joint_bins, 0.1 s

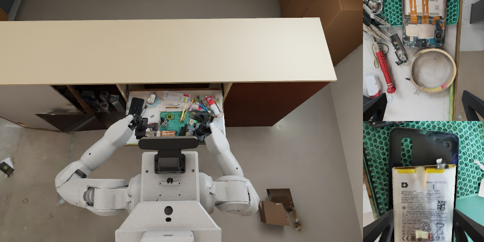R joints 10 -25 18 113 47 -37 79, 380 -128 22, 8 35 -94, 98 -22 0, 66. L joints 8 50 -35 -119 -35 42 84, 385 185 94, -1 -16 -99, -100 3 1, 85. Camera 1 -36 1404, 32 -1 -95, -2 -100 0

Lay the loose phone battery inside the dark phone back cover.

128 128 128 128 128 128 128 70 128 128 128 128 128 128 128 245
